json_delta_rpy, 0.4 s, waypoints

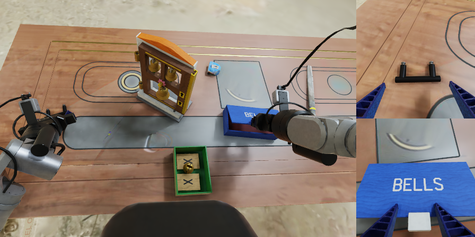R 422 -379 107, 54 -5 -84, -11 -99 -1, 58. L 478 379 43, 77 27 -58, 34 -94 1, 102. Camera 141 -7 723, 43 -10 -90, -5 -99 9

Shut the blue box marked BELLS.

{"right": {"position": {"x": -15.2, "y": -1.5, "z": -35.7}, "rotation": {"roll": -1.0, "pitch": -5.5, "yaw": -0.4}}, "left": {"position": {"x": 0.1, "y": -0.1, "z": 0.0}, "rotation": {"roll": 0.1, "pitch": 0.0, "yaw": -0.1}, "grip": 1.00}}
